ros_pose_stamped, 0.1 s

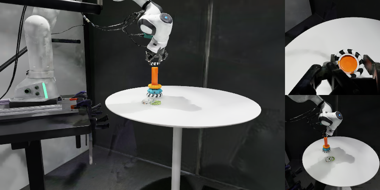R 640 112 223, 10 70 -71, 99 -10 4, 59. Camera 119 -1203 345, 31 92 -23, 95 -32 0
pose: {position: {x: 0.6399, y: 0.1121, z: 0.2235}, orientation: {x: -0.681, y: -0.624, z: -0.296, w: 0.243}}
gripper: {position: 0.0594}

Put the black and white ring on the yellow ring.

pose: {position: {x: 0.6476, y: 0.1185, z: 0.2166}, orientation: {x: -0.681, y: -0.626, z: -0.279, w: 0.258}}
gripper: {position: 0.0199}
